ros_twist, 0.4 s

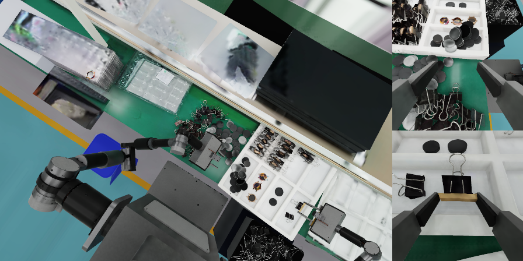R 384 -515 34, 4 67 -74, 100 -6 0, 52. L 352 -28 131, 0 -64 -77, -100 0 0, 57. Camera 274 38 1190, 14 10 -99, 53 -85 -1

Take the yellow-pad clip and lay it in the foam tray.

right_twist: {linear: {x: 0.002, y: 0.000, z: 0.000}, angular: {x: 0.00, y: -0.01, z: 0.00}}
right_gripper: {position: 0.063}
left_twist: {linear: {x: 0.000, y: 0.000, z: 0.000}, angular: {x: 0.00, y: 0.00, z: 0.00}}
left_gripper: {position: 0.056}
